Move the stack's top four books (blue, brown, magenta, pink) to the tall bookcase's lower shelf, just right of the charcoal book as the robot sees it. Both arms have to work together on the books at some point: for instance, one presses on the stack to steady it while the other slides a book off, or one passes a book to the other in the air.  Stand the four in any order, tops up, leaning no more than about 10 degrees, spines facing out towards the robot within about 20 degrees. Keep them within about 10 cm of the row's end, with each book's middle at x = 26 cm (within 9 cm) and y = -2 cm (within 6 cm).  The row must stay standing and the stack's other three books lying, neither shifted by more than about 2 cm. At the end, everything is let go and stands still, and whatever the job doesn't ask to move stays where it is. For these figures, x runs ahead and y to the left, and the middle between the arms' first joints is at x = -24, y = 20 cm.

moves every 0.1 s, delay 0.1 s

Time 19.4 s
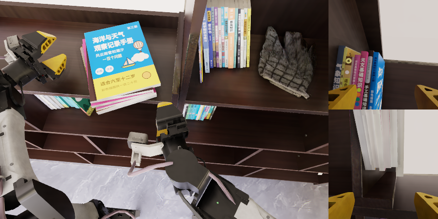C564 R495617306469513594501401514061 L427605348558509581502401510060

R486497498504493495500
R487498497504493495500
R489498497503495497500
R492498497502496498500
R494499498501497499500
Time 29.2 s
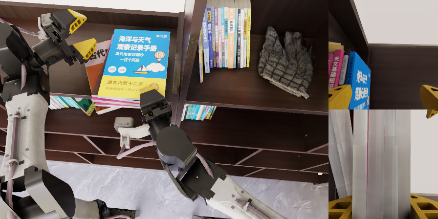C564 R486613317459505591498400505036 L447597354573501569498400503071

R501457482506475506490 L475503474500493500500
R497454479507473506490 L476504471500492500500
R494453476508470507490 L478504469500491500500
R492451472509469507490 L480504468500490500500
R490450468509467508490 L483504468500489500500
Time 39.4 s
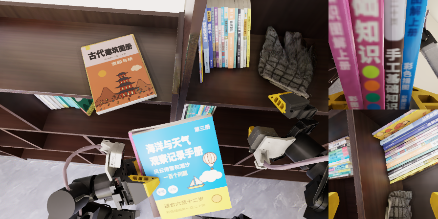C564 R558609301462535586521413545094 L499622269597482518501430428037

R530493500496512497500 L524536534509485509490
R530494499495511498500 L526536530510485511490
R531493498495511498500 L527536525511486511490
R531494499495511498500 L526535521512486512490
R531494498494511497500 L526534519512486513490
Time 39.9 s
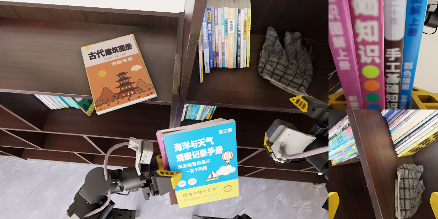C564 R569611300473545585532421552094 L511635273598494521512437423037

R531495498494511498500 L525534517511486514490
R531494498494511497500 L525535516511486514490
R531495498494511497500 L524533515511486513490
R532496498493512498500 L524531514511487512490
R523494498496508497500 L523532514510485513490
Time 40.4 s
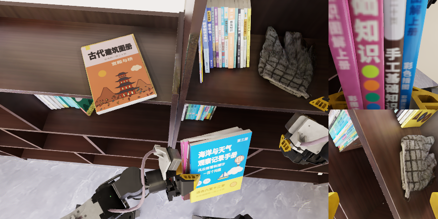C564 R582614299486558580545432557094 L525652274595513529531451419037

R513492499499504496500 L523531515510484513490
R505490499502501496500 L522524516510483510490
R503489499503500496500 L523515522511481508490
R503490500503500496500 L526508527511479506490
R502490500503500496500 L525499528511480503490
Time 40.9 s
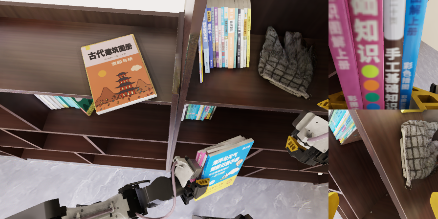C564 R584614299488559580546432557094 L535671276585530543551467421037

R501491500502500497500 L525498530512478501490
R501494500 L525501532512476501490
R501496500 L520500528510479501490
L516504530510477501490
L515505533512475500490
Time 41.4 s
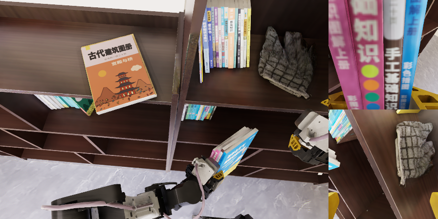C564 R584612299490558581544430556094 L544677283575530559566477428037

L513500529511478499490
L510501531511476499490
L510503534512473499490
L507500529510477498490
L503502530511476500490
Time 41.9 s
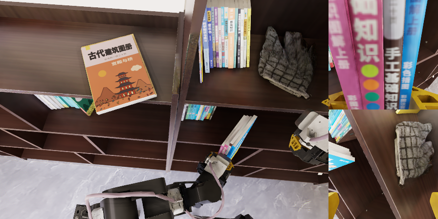C564 R584612299490558581544430556094 L555684294559523578581486443037

L502504533512473500490
L501501528510477500490
L497501530510476500490
L494500535511472499490
L496499544512472498490
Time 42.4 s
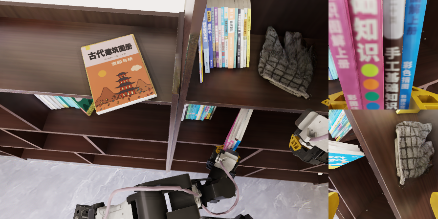C564 R584612299490558581544430556094 L563687304542512590591489459037

L492500548510473499490
L485498540507477501490
L483498541507479501490
L487497541508482500490
L492497537507486500490
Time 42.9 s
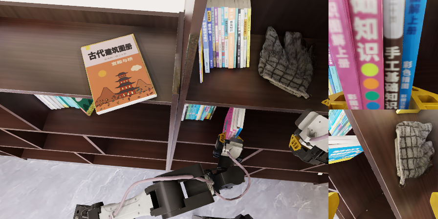C564 R584612299490558581544430556094 L564688319525502597596489476037

L492499538505488501490
L492499541503490502490
L493498532502492501490
L490498530501494501490
L489499528501495501490
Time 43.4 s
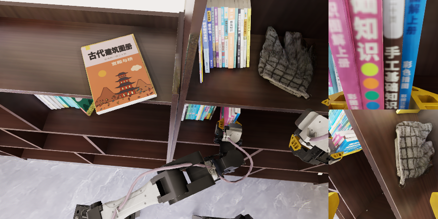C564 R584612299490558581544430556094 L562688334514498599599491486037

L492500520500496501490
L491503516
L491504512
L493507508
L495510505
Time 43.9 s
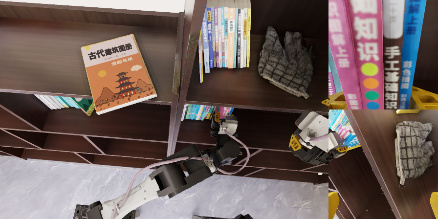C564 R584612299490558581544430556094 L559690339512499599599492488037

L496508503
L497508502
L498505503
L498508503
L497508502
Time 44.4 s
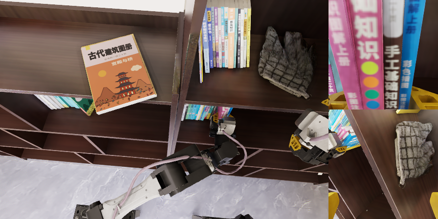C564 R584612299490558581544430556094 L559693339512498599599492488037

L497511502
L497514501
L497516501
L497516500
L497516500
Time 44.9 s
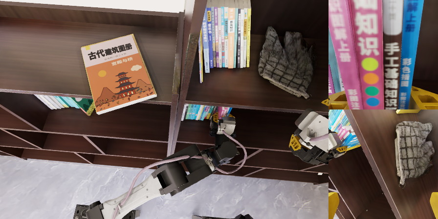C564 R584612299490558581544430556094 L559693340511496599599491489037

L497516500
L497516500
L496516500
L496516499
L497516499
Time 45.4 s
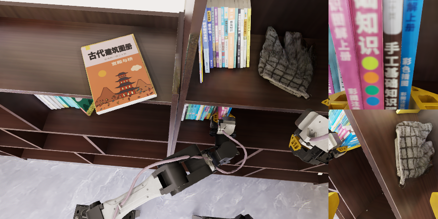C564 R584612299490558581544430556094 L559693340511496599599490489037

L497515499
L497515499498501502490
L497515499498501503490
L497514499498501503490
L498514499498501503490
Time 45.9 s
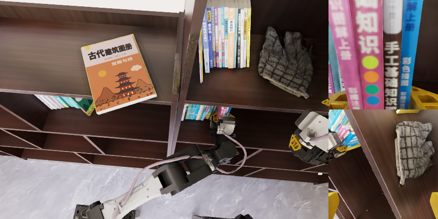C564 R584612299490558581544430556094 L559693340510495599599489489037

L498514499498501503490
L498513499498501503490
L498513499498501503490
L498513499498501503490
L498513499498501503490
L498513499498501503490
L498513499498501503490
L498513499498501503490
L498513499498501503523
L498513499498501503523
L498513499498500503519
L496503500499498504500
L496495500500498503500
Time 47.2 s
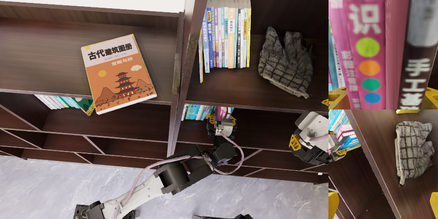C564 R584612299490558581544430556094 L559698340513498599598489487058

L496494500500498503500
L496492486501498503500
L496489472
L496481462498500500500
L500474457496502499500
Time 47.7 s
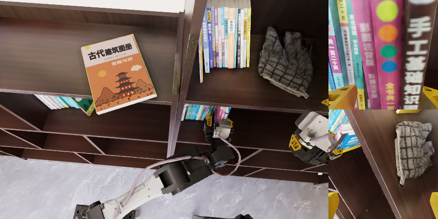C564 R584612299490558581544430556094 L556700333514502599599496486059

L501469460496503496500
L502471473498502494500
L500474478498502494500
L499477480497503495500
L500477480497504495500
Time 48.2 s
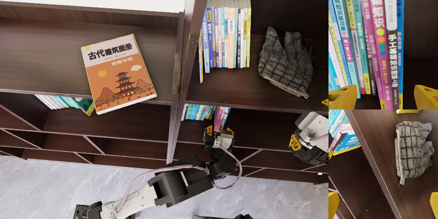C564 R584612299490558581544430556094 L554696324517509598599497483059

L503475481499504494500
L505477483499504494500
L506481484499504495500
L506481485499505495500
L506480485499505495500
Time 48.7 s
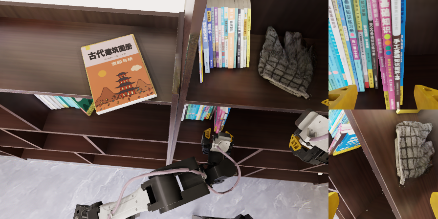C564 R584612299490558581544430556094 L552693320520512597598495480059

L506481485499505496500
L507482487500504496500
L507484490500503496500
L506486491500502496500
L506486492501502496500
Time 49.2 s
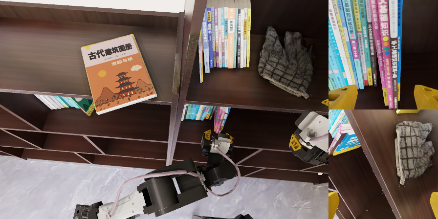C564 R584612299490558581544430556094 L552692318522513597598495479059

L506485492501502496500
L506485492501502496500
L506486494501502496500
L504492497
L501498499
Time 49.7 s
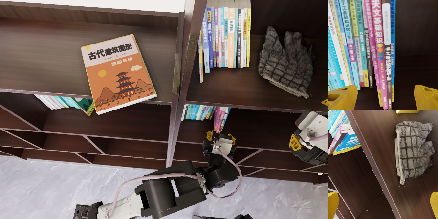C564 R584612299490558581544430556094 L554688316524512596597491477059

hold
hold
hold
hold
hold
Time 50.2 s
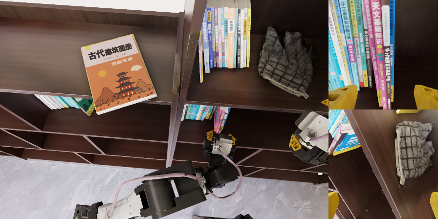C564 R584612299490558581544430556094 L554688316524512596597491477059

hold
hold
hold
hold
hold
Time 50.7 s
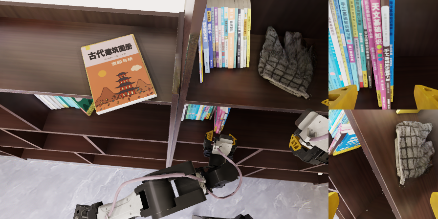C564 R584612299490558581544430556094 L554688316524512596597491477059

hold
hold
hold
hold
hold
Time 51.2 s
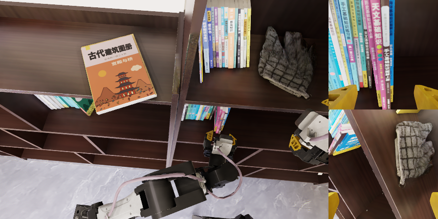C564 R584612299490558581544430556094 L554688316524512596597491477059

done
